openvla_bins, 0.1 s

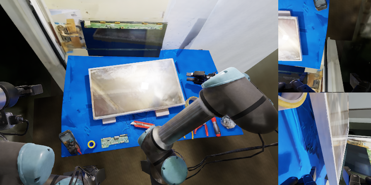R 308 -99 1047, -92 -16 37, -28 -40 -87, 57. L -397 -7 576, -18 -12 98, -97 16 -16, 87. Camera 983, 9 -38 -92

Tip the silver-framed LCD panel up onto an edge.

116 130 130 128 128 128 255 128 128 128 128 128 128 254
